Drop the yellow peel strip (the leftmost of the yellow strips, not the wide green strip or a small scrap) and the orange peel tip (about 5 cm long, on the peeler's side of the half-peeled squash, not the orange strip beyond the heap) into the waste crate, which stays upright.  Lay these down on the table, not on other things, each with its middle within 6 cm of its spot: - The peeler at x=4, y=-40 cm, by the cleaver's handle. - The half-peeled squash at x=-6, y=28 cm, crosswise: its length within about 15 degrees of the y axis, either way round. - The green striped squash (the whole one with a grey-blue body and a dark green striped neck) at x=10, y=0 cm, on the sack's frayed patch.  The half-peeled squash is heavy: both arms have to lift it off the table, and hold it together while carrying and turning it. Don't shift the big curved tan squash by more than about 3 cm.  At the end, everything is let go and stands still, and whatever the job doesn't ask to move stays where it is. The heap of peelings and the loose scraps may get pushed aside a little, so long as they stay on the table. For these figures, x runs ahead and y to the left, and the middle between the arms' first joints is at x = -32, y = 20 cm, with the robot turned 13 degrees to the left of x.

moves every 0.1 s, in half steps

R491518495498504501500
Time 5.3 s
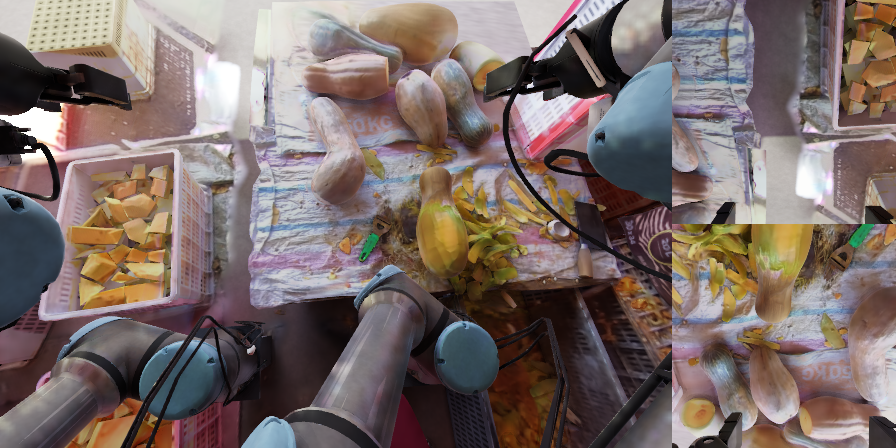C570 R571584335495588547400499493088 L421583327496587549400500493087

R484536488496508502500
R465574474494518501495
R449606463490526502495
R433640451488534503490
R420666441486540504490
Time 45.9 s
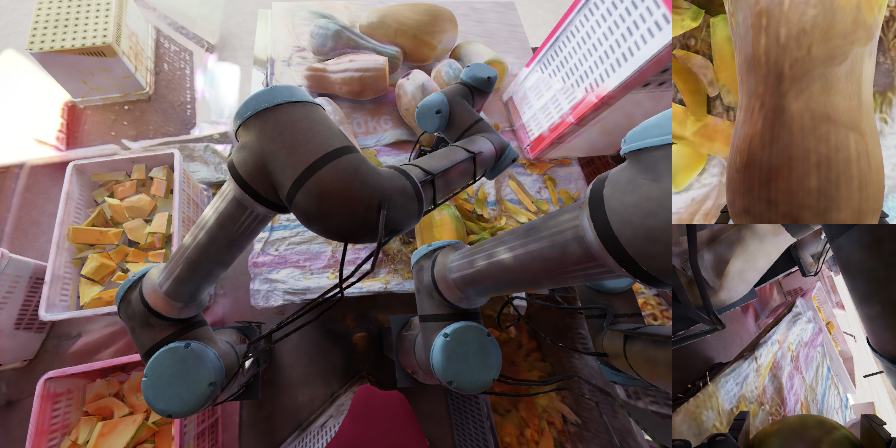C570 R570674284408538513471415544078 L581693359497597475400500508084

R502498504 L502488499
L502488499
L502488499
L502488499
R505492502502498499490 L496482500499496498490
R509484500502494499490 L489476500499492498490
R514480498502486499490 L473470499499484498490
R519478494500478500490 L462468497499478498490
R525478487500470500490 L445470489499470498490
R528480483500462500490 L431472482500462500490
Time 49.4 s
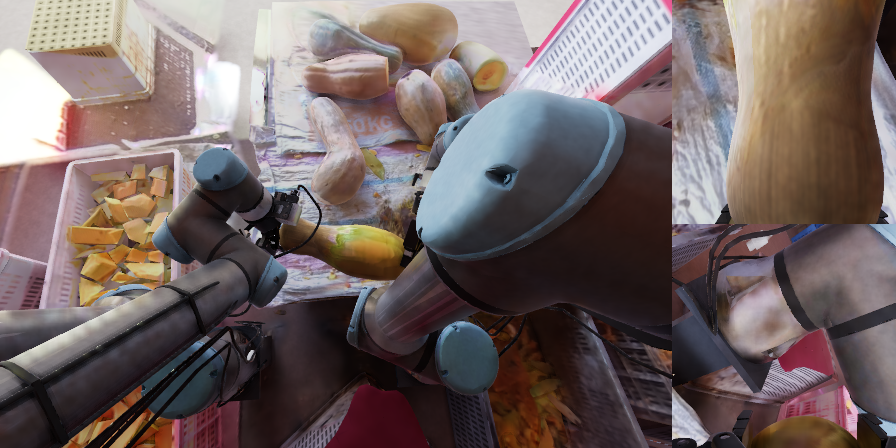C570 R546662283471538412452415479074 L474680308524597493474500403083

R360502550498480501460 L354500501499480498490
R380514544498482501460 L376512502499482498490
R396526537500486500460 L396522502501486497490
R426544526501490502490 L429540503502490499490
R451558517 L456554504502494499490
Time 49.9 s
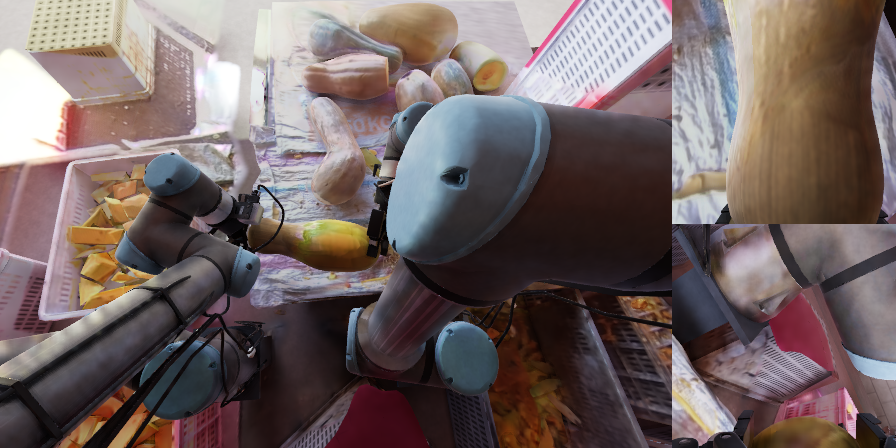C570 R529665289479538410454415475074 L455683308524597495482499402083

R470560511 L477556503
R481556506 L491552504
R488546503 L497542503
R491538500 L502534504
R494526501498502501514 L503522503
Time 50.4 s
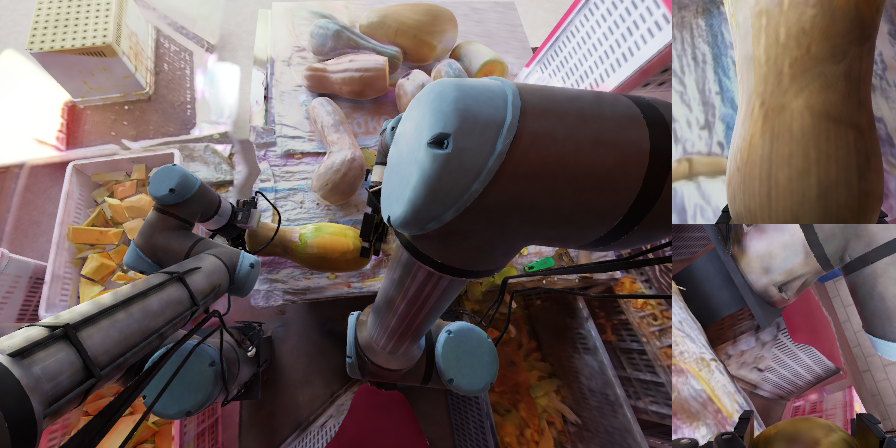C570 R527672290480538410454415474073 L453691308524597496483500401083

R496516500 L503512503
R496508500498502501508 L502504504501500497514
R497504499500502500508 L502500504
R499502498500502500513 L500498504501500497505
L498498505501500497507
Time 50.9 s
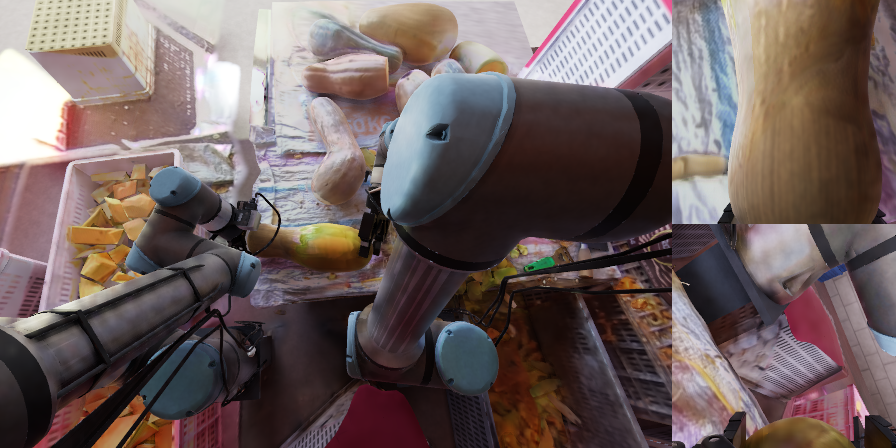C570 R527674290479538410454415475082 L453692308525597496483500401084

R503500497500500500505 L500496504501500497507
R504498498500500500506 L495498504
R504498498 L497498503
L497498503
L500498504
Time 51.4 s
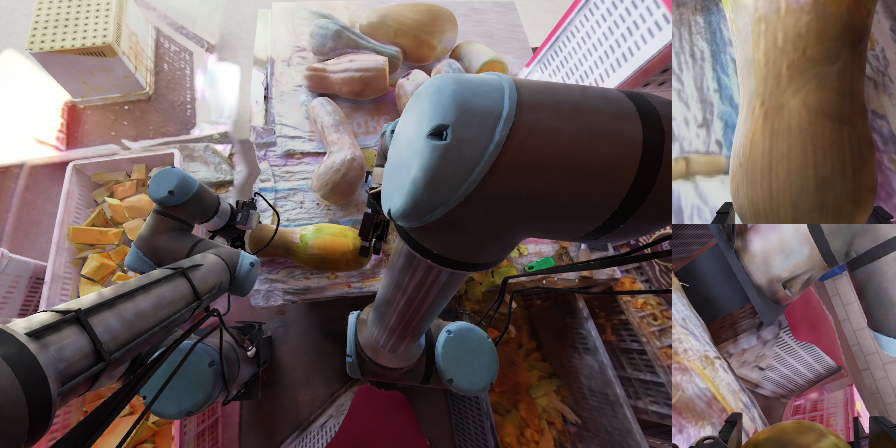C570 R527674290479538410454415475087 L452692308525597496483500401088

L500498504
hold
hold
hold
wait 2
R505492522 L496480500
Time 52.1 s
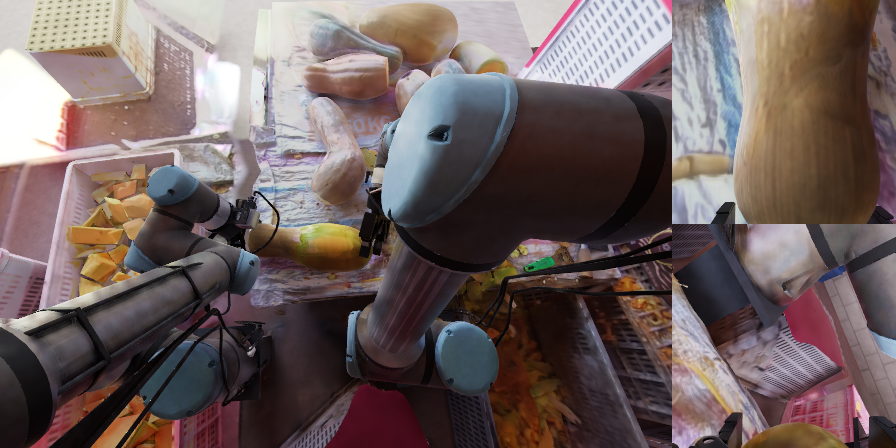C570 R527674290479538410454415475087 L452691308525597496483500401088

R510484542 L489460500
R518470575 L481426502
R525460602 L473398503
R541450633504502498500 L467374506
R551442657508504499500 L463358505
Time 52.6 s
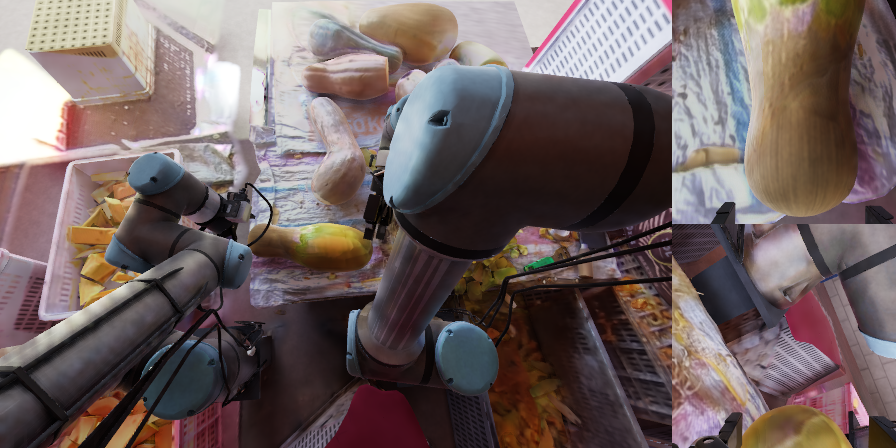C570 R530669302479538410454415474087 L450680309525597496483500401088

R568438673512506497500 L459336505
R577434685517508495500 L454318505
R598440684525512491500 L456320504
R615448683534516487500 L458326503
R638460671545522483500 L466358502
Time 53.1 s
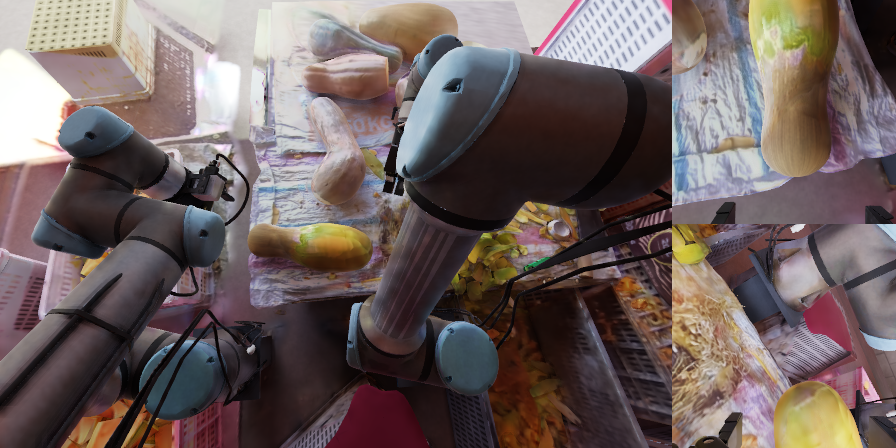C570 R543660329476548416450420468087 L443655310525597496483500401088

R654470662551528477500 L472388501
R671482650561532475500 L480426500
R684488640567534473500 L489456500
R692494634572536470500 L494476501
R696498628574538470500 L497488499
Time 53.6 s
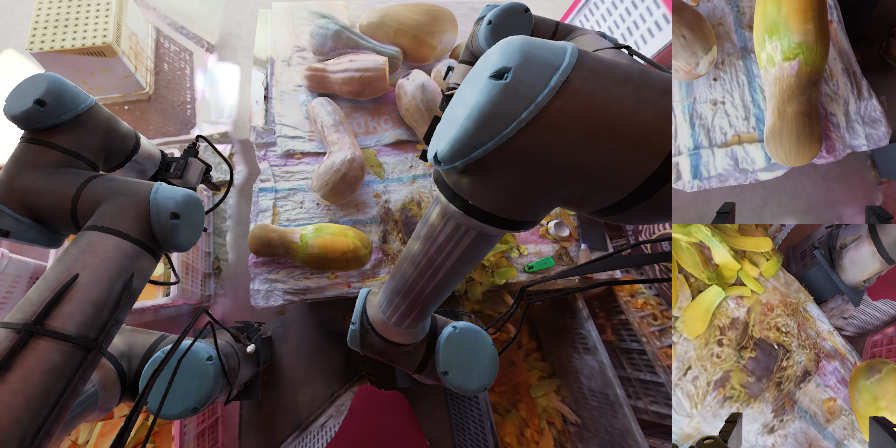C570 R568658351472575440435439455087 L440644310525597496483500401088

R700502626575538467500 L498494501
R698506623575538467500
R696518623575538467500
R694530624574538470500
R683558623570536471500
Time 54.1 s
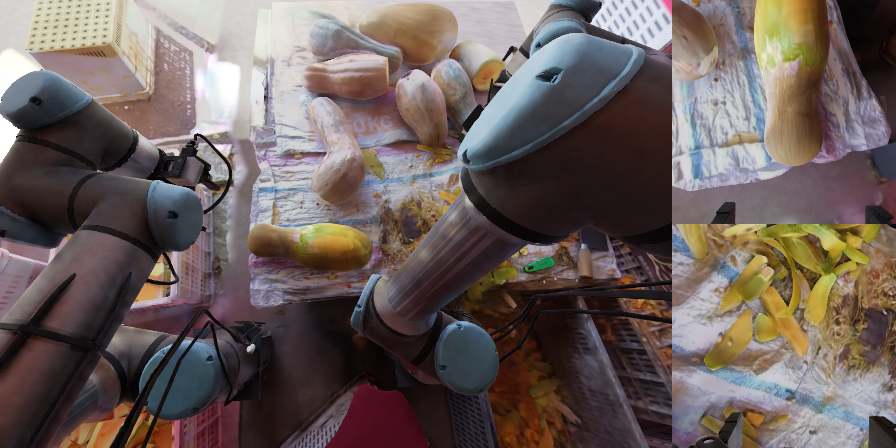C570 R598660370478595479417471452087 L440643310526597496483500401088

R673580621566534471500
R649598609559530474500
R627610599549526478500
R595598576538520483500
R571582558529516487500
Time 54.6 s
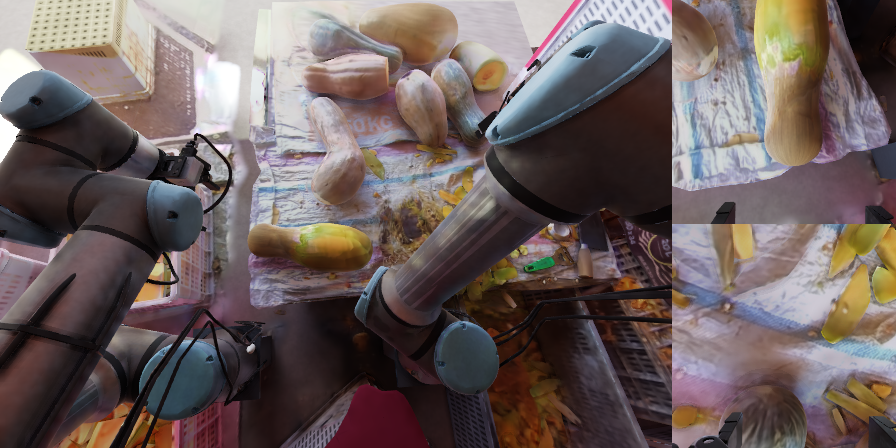C570 R620674386490599510409495460087 L440643310526597496483500401088

R545556537518510492500
R528536523511506495500
R514520511505504498500
R505512507
R502506504
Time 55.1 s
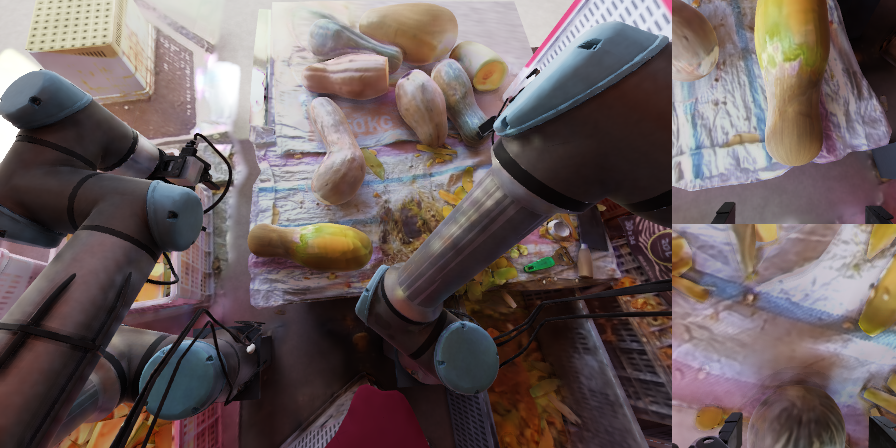C570 R624679390494598517407500463087 L440643311526597496483500401088

R501504502
hold
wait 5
R502522499
R504546500
R503564503
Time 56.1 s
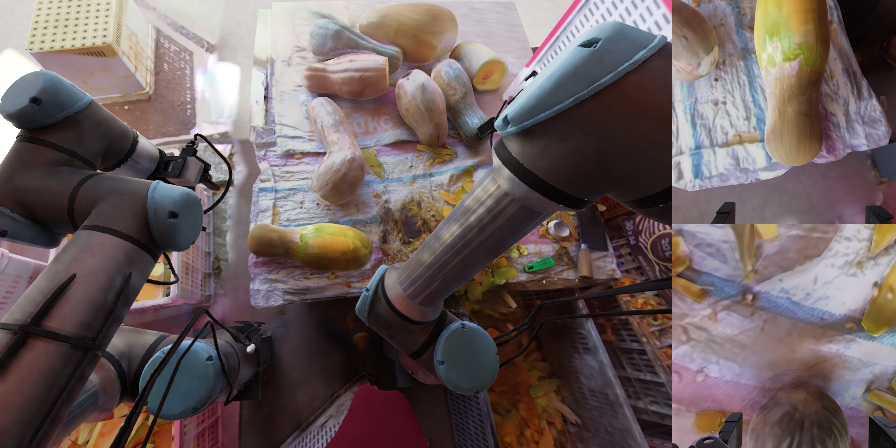C570 R624682390494598517407500463087 L440643310526597496483500401088

R502572505
R499574507
R498574510
R495564513
R492554517
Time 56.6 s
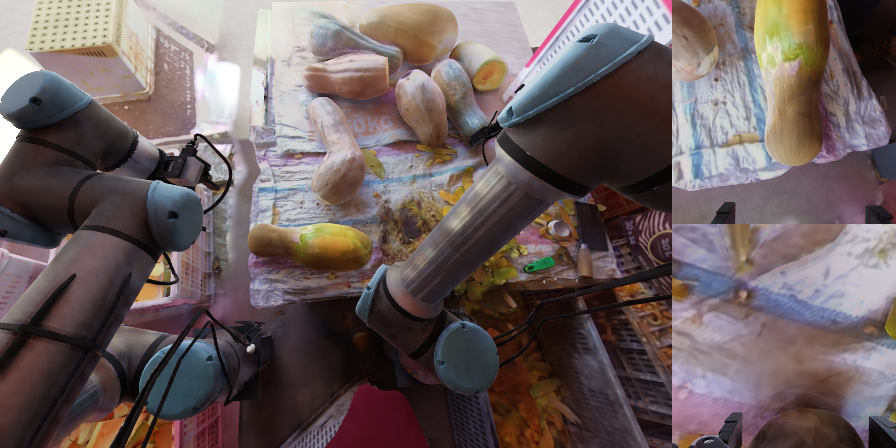C570 R625692391494598517407500463087 L440643310526597496483500401088

R489534520
R488518523
R491506519
R493502514
R498498510
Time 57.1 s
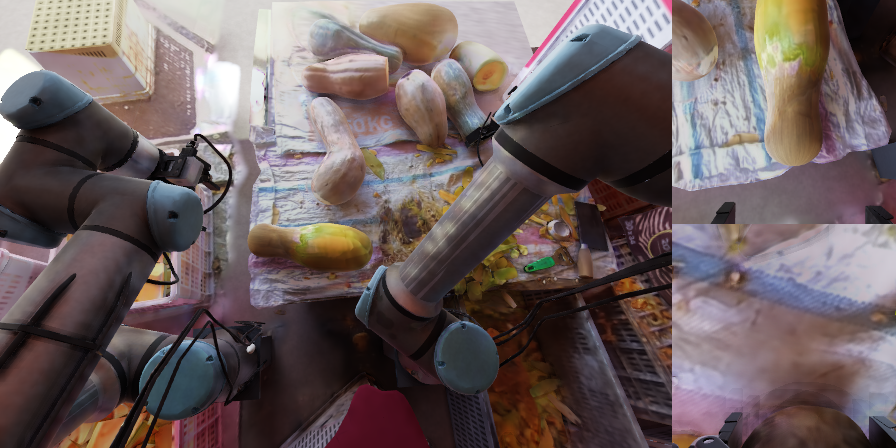C570 R623696393493598517407500463087 L440643310526597496483500401088

R498498505
R500496504500498500460
R499496503500498500460
R499496503500498500460
R499494503
